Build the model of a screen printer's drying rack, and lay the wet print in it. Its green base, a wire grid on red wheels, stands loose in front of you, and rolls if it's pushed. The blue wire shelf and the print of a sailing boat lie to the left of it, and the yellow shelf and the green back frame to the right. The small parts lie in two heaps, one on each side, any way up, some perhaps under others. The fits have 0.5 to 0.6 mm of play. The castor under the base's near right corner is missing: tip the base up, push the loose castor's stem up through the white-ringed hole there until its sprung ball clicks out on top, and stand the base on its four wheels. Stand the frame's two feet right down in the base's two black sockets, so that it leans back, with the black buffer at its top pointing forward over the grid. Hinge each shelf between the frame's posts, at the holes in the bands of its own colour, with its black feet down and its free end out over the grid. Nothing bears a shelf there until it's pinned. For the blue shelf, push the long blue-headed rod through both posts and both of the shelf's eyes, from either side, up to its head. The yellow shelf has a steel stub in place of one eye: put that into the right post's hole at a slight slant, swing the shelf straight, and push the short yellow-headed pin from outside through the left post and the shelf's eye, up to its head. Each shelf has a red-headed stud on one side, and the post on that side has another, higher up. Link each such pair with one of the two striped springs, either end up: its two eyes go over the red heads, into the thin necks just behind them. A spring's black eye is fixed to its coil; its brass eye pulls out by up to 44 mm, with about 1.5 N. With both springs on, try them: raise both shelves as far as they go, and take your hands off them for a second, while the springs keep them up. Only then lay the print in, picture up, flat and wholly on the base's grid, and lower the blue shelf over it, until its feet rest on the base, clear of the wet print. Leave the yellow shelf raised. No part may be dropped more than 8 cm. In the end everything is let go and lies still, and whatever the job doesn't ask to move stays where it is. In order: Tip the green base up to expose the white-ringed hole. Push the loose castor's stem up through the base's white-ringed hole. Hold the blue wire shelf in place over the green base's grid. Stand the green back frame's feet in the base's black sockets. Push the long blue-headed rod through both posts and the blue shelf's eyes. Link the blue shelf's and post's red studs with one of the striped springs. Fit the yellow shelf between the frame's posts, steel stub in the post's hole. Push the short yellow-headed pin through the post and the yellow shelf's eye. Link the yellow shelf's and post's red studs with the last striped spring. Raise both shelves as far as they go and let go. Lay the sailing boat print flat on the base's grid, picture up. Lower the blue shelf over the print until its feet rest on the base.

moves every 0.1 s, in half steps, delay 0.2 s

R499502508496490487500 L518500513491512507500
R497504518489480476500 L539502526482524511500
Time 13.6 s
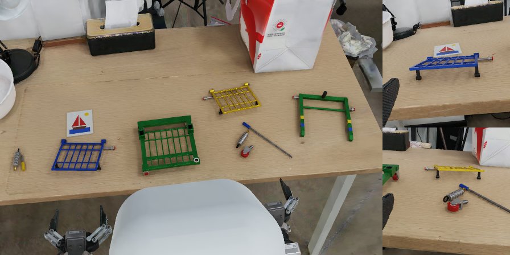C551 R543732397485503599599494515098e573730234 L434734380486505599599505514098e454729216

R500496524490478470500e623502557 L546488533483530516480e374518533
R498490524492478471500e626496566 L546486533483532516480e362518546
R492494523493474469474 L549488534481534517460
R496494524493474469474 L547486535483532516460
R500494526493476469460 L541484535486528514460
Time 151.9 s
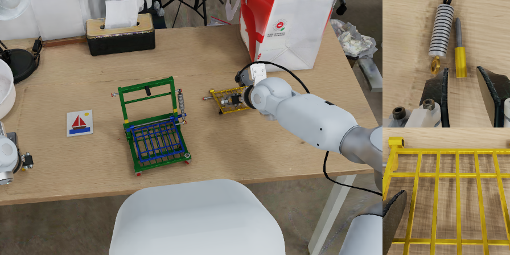C551 R535755485480574565596501528081e601672366 L383756419484587547594499534022e371653305

R498502500500500500460e495488503 L497506495498500502487
R498502498498500500460 L497506495498500502492
R498502498498500500460 L497506495498500500492
R498502498500500500460 L499504496500500500492
L499504496
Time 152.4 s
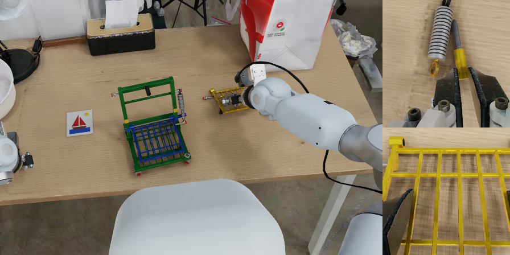C551 R534756486480574565596502528071e600671366 L383757420484586547594500533008e371653305

L499504496
L499504496
L499504496
L499504496
L499504496
L499504496
L501504496
R501478490 L502480498498502500492
R505454481 L506456501500504500492
R509440467504498501490 L514446512504512501492
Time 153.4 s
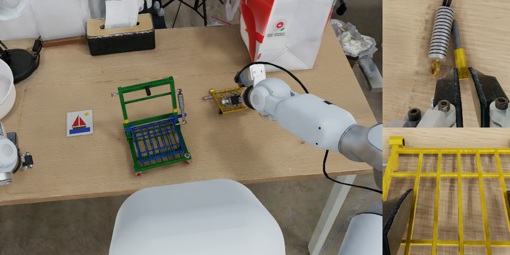C551 R534756485480574564596502528071e601670366 L383757419484587547595500533008e371653305

R513436455506498501490 L523450522506520503492
R510454461 L520466517506516503492
R502458458506498503490 L524474518504518501492
R502456450506498503490 L530480519504524501492e505478505
R502458446506498503490e542476462 L527478520506524503492e507474507
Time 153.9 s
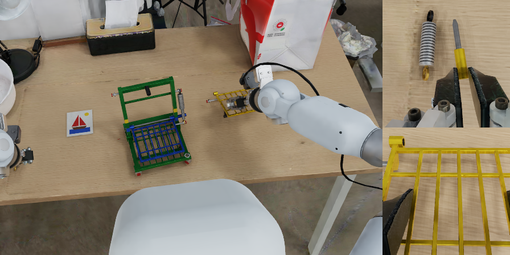C551 R537747474480574565596501529071e611666359 L387749420489587549598501521008e370651303

R496452449506498503490 L527478520505524505492
R490454444506496501490 L532478519504526503492
R488454448506496501490 L532480519504524503492
R481456449506498503490 L527480520504524503492e512470514
R474452447508498503490 L533480519504528503492e515464519
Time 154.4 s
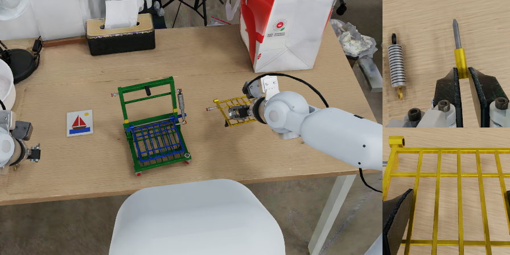C551 R536740461478572566595501531071e619662352 L394747423498586551600502501008e371648304

R471454451508498503490 L525478520505524505492
R464456454506496503490 L527478520505524505492
R460456456506496501490 L532480519504526503492
R460456459506498501490 L529478521504524503492e521464523
R451458460506498503490 L527478520504524503492e524458526
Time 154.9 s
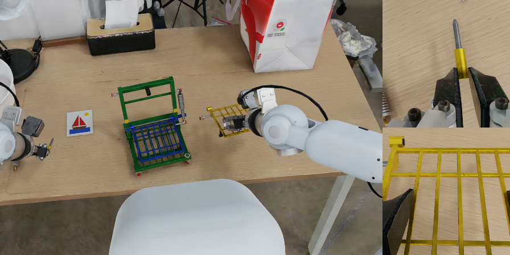C551 R530732446476570567594501533071e624660346 L402745426508585552597505476008e374642307

R445460461508496503490 L530478519503528505492
R443464463508496503490 L527480520505526505492
R440468467506496503490 L530480519503524505492
R434470470506496501490 L532480519504526503492e524474526
R435472474508496501490 L531480521504526503492e526474526
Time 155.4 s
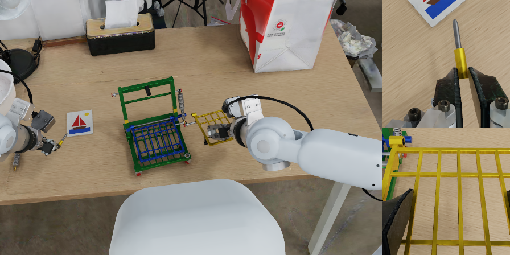C551 R519726435474568569594501534071e622659348 L410743429518584550589507456008e378636313

R431478477508496503490e466512535 L526482516503526505492
R428484481506496503490e460518538 L532480519505526505492
R430490481504496503490 L530484517503524505492
R429498487506496503490 L532486515502526502492
R424504495506496503490 L532486517504528503492
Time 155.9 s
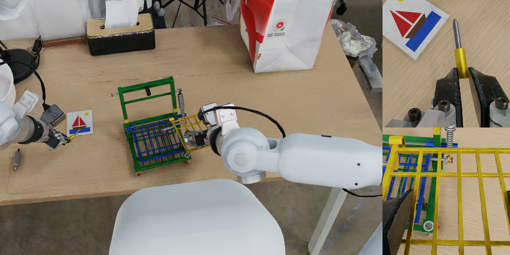C551 R504723428472565571593500537071e614661356 L417740432527584547577511437008e383633318

R430508497 L528486516504524503492
R436516507506498501490 L532486515502524502492
R435522514506498501490e444536534 L536484518503528505492
R441528513504498501490e449540529 L534484517503526505492
R446528520 L536484516504528503492
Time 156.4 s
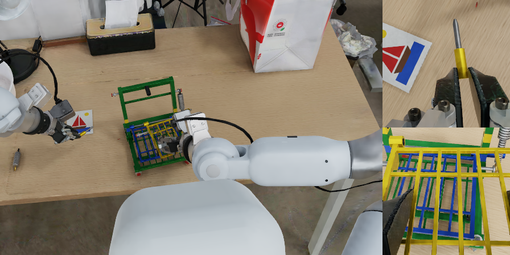C551 R489725426470562572592499539071e603663365 L424738434535584542563512423008e387632323

R454528525504500503490 L536484518504528503492
R464522525 L530488515502522502492
R478518525 L530488515502522502492
R484508528 L530488515502522502492e515512522
R488506528 L530488515504518503492e513512520
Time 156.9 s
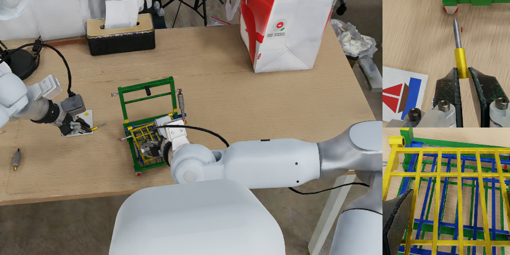C551 R477734430468561572591499541071e592670371 L432735438542584534542515410008e393632331

R491502521 L523490510504512501492
R496498512 L517494507502508500492
R499494508 L517494507
R499494506 L519492507500504500492
R499494506 L521492507500504500492
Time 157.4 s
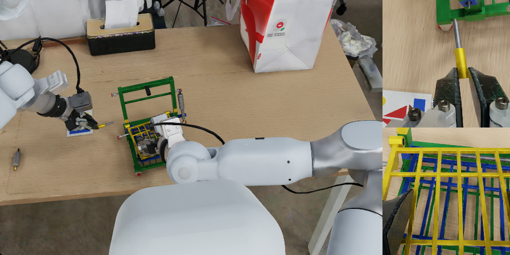C551 R475736433468561573591499541071e589671372 L437734440544585530531517407008e395634334

R499494506 L521492507502506500492
R499494506 L517492505
R499494504 L510494503
R498496502 L506494503
R498496502 L506494503
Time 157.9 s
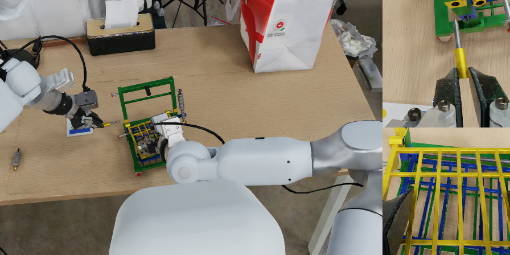C551 R475736434469561573591499541071e589671372 L440734440545585529529517406008e397634336

L506494503
L504494503
L502494502
L502496502
hold
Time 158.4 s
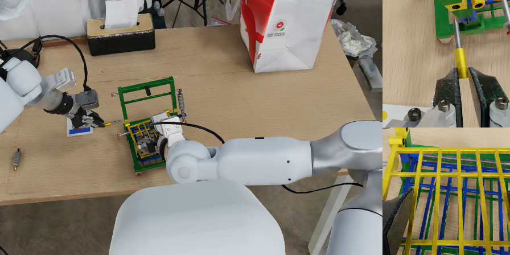C551 R475735434468560573591499540071e589671372 L441734441545585529528517406008e397634336

hold
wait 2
R502500502500496502490
R505498507498494502490
R513498510
R511498508
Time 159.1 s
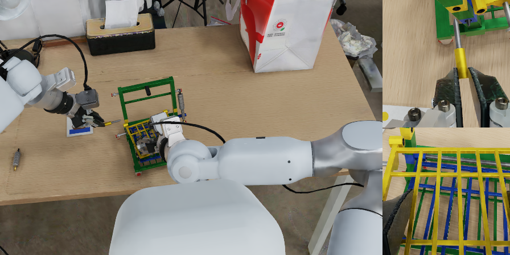C551 R474735434466560572590500543071e589671371 L441733441545585529528517406008e397634336

R506500503
R506502501
R508502501
R508500501
R510500501
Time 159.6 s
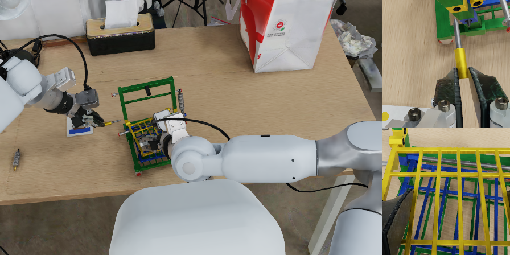C551 R475735435466561572590500543071e591671371 L441733441545585529528517406008e397634336

R510502501
R508502501
R508502501
R506502501
R506502501
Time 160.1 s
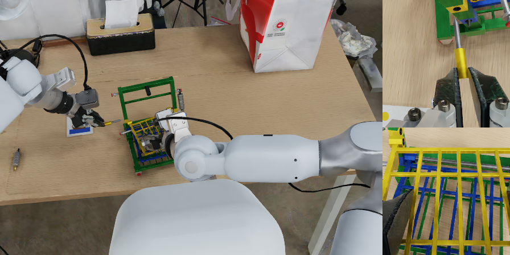C551 R476735436466561572590500543071e592670370 L441733441545585529528517406008e397634336

R506502501
R506502501
R506502501
R506502503
R504502503
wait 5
R502500500500504500490 L502498500502502502492
R504500503 L502498500502504502492
R500500502500504502490 L504498501502504502492
R500498502500506502490 L502502500502504502492
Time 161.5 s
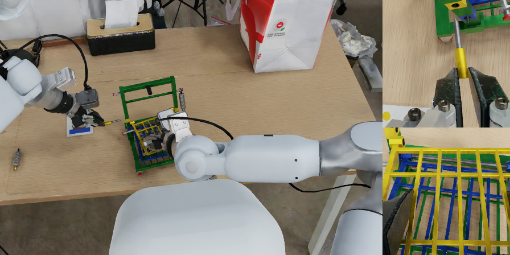C551 R478735436467561572591499542071e592670370 L441733441545585529527518405008e398634336

R498498502500506502490 L502500500
R495500503500508500490 L502500500502504502492
R491500503500510500490 L502500500502504502492
R490500502500508500490
R488498500500508502490
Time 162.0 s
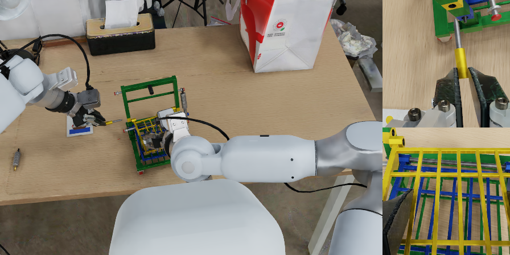C551 R478735437471561574593500536071e590671371 L442733441545585529524519405008e398633337

R486498500500508502490
R484498500500508502490
R486498498
R490498497
R493500495
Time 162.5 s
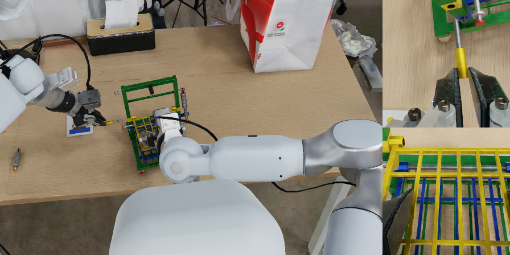C551 R477735439477561576596500529071e585672373 L442733441544585529524520405008e398633337

R493498495
R493498495
R493498495
R493500495
R493500495
R495500495
R496500497
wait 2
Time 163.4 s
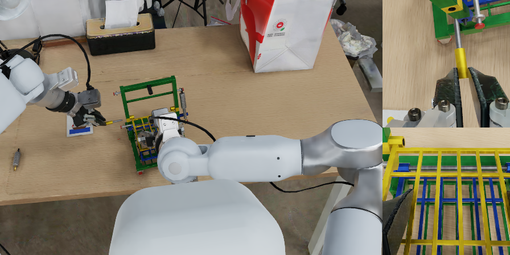C551 R476735438477561576596500529071e584673373 L442733441544585529523520405008e398633337

L504500503
L507500505502500500492
L509500505
L510500503
L508500503
L508500503
L510502503
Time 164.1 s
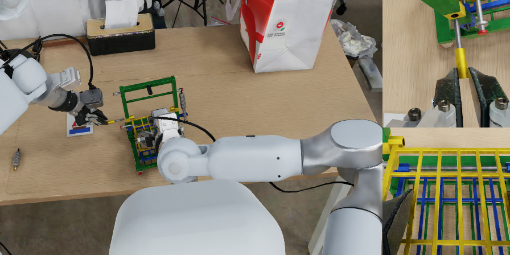C551 R476735438477561576596500529071e584673373 L444732442544585529523521405008e399633337

L512502504
L514502504
L516502504
L517500505
L519500505
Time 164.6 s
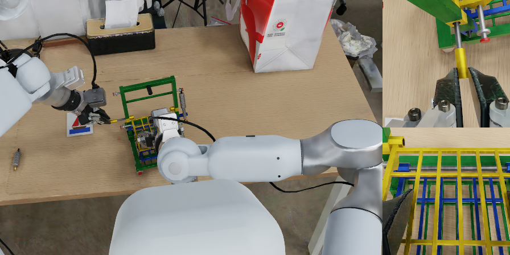C551 R476735438477561576596501529071e584673373 L445733443544585529523521405008e400633338

L519500505
L517500505
L517500505
L519500505
L519500505
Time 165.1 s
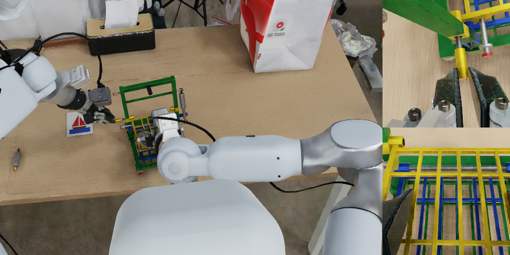C551 R476735438477561576596500529071e584673373 L448733444544585529523521405008e401633339

L517500505
L517500505
L517500505
L517500505e497510504
L516500502e496510501
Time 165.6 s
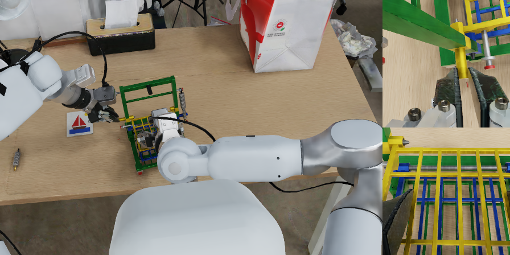C551 R476735438477561576596500529071e584673373 L451733445543585529523521405008e403633340

R496500497 L500500500500500500492
R497500495 L500500500
R497500495
R496500497
R496500497
R496500497 L500498500500500500514
R496500497 L498498500500500500511
L483488493500500500509
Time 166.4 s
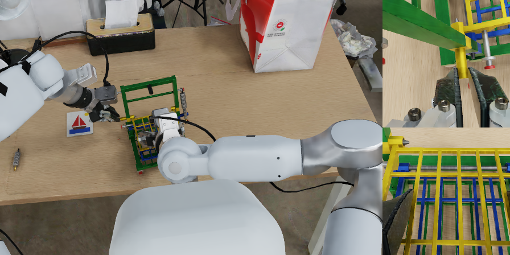C551 R476735439477561576596500529071e584673373 L451733445543585529523521405008e403634341

R506500503 L468482487
R507500505 L446478482500492500500
R507500505 L437480476498484500500
R507500505 L433490478498476500500
R506500503 L436500480498468500500e454500455
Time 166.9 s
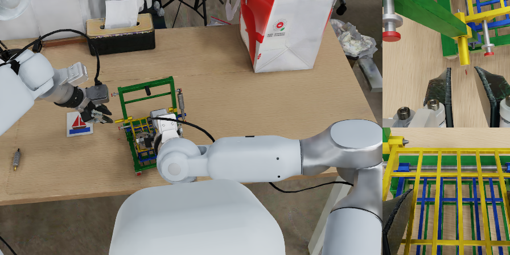C551 R475735437476561576595501530071e584673373 L445730442542586530526521406018e399632336

R506500503 L439510477496464499505e456506457
R504500503 L445510477496466499505
R504500503 L446510480496466499505
L444512479496464499500
L444514479496464499500
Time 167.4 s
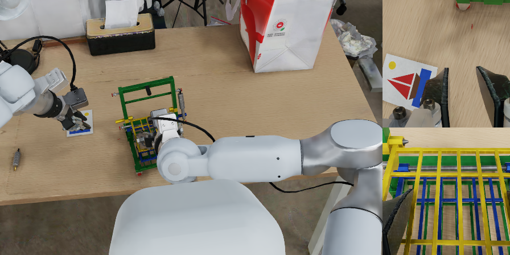C551 R475735438476561576596501530071e584673373 L429731438531587538552519416022e390631327

L446512480496466499500
L448512480496468499500
L448512482496468499500
L450512482496468499500e498484486
L452510483496468499500e505478491
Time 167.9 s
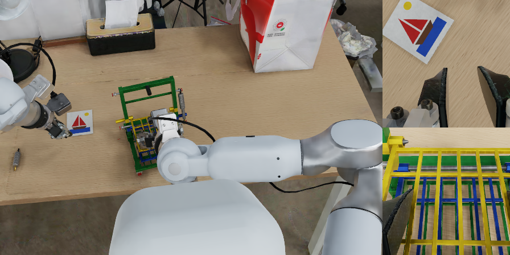C551 R476735438476561576596501529071e584673373 L416734434517589543575516436024e385631320

L448510482495468503500
L452512483496470501500
L456512481496472499500
L454512483496470499500e510480500
L458514484496472499500e517472505
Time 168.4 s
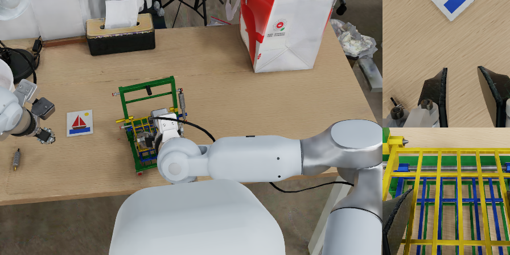C551 R476735438476561576596501529071e584673373 L403736430504590543590515459024e384629317

L454510483495474503500
L456510483496472501500
L458512484496472501500
L458512484496474499500e523476512
L460514484496476499500e530470517
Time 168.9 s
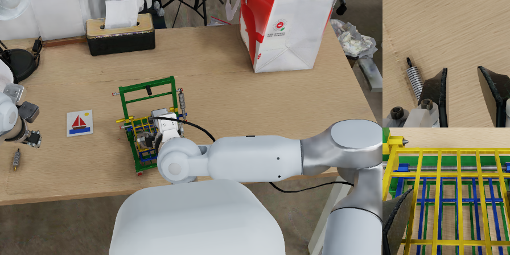C551 R476735438476561576596501529071e584673373 L393739427494592540597515482024e386626317

L469504491497486504500
L475502494500488502500
L475506492498484502500e524480514
L473506492498484502500e533474519
L483502495497492504500
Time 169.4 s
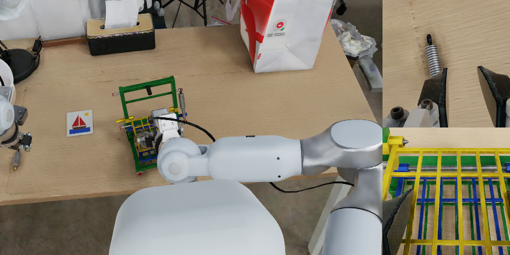C551 R476735438476561576596501529071e584673373 L386741424488592537599514496024e389623319

L484500496500494502500
L485502494500492500500e524482514
L483504493498490500500e532480517
L481502493498490502500
L483502495500490502500
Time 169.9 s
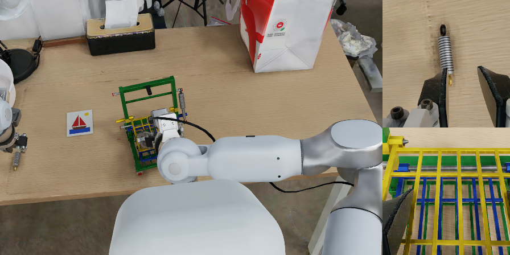C551 R476735438476561576596501529071e584673373 L382742423484593534599514507024e395619323

L487504494500494500500e522488513
L494504497e522488513
L494500497
hold
hold
